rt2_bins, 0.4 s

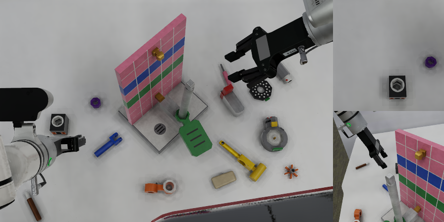R 394 -113 218, 1 74 -67, 99 -10 -10, 35. L 349 220 91, 40 -7 -91, -12 -99 2, 56. Camera 100 55 831, 35 -6 -93, -16 -99 0

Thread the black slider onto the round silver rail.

0 128 128 128 128 128 128 109 129 136 125 129 121 126 21
